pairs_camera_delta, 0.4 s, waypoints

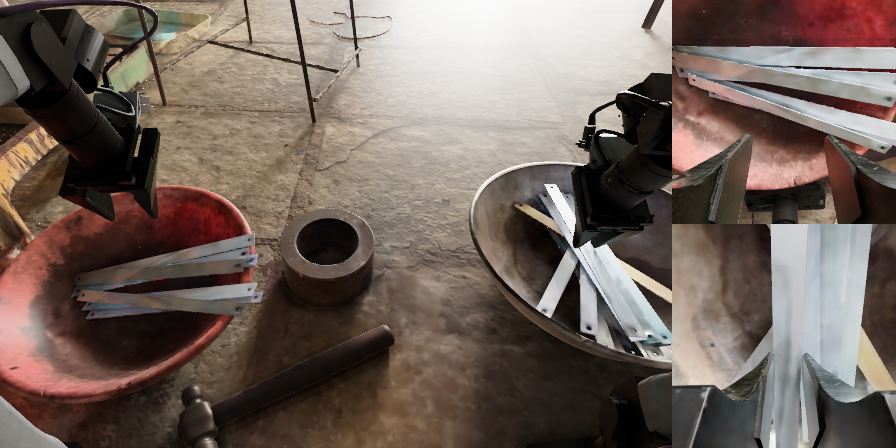R 389 22 607, 6 38 92, 100 3 -8, 21. L -291 -22 553, 3 43 90, 100 -4 -1, 58. Camera 576, -3 -70 -72

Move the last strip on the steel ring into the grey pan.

R: position x=+2 y=+8 z=+33 rotation rx=+4.7 ry=-3.0 rz=-3.3 grip=-21 | L: position x=+1 y=+0 z=+0 rotation rx=-0.1 ry=-0.3 rz=+0.4 grip=+1
